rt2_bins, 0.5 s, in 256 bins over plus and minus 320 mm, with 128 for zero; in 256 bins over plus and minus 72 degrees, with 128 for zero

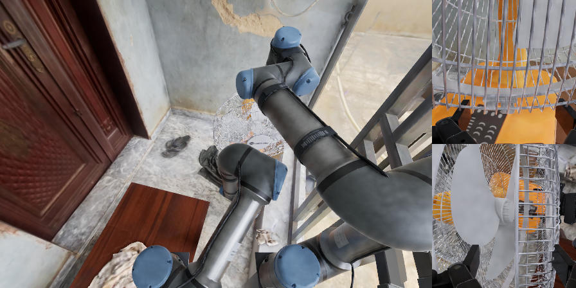R 572 -175 593, 24 0 -97, -97 -3 -24, 75. L 576 -177 185, 93 2 -36, 2 -100 1, 88. Camera -103 27 1153, 63 0 -77, 0 -100 0

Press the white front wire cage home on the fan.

0 139 129 130 128 116 129 1 128 128 128 128 128 128 0
